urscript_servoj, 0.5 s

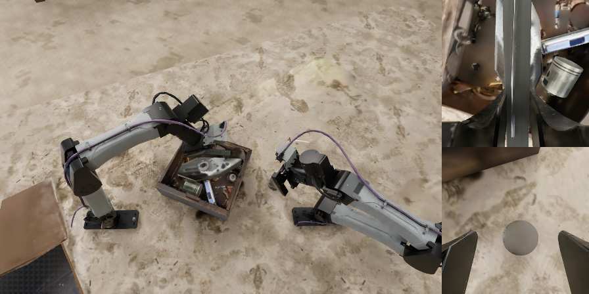R joints 49 32 28 -36 -2 -1, 135 -238 123, 48 60 -64, 78 -63 0, 86. L joints -55 105 100 -63 17 31, 203 50 183, -3 -47 -88, -100 0 3, 22. Camera -157 -30 919, 46 0 -89, -1 -100 -1
servoj([0.8501, 0.5575, 0.4916, -0.6273, -0.0340, -0.0243]) # right
rq_move(2) # right
servoj([-0.9628, 1.8297, 1.7507, -1.0944, 0.2952, 0.5402]) # left
rq_move(192) # left

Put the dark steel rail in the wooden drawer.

servoj([0.8501, 0.5575, 0.4855, -0.6370, -0.0160, -0.0223]) # right
rq_move(0) # right
servoj([-0.8379, 1.9258, 1.9254, -1.1616, 0.4777, 0.7742]) # left
rq_move(255) # left
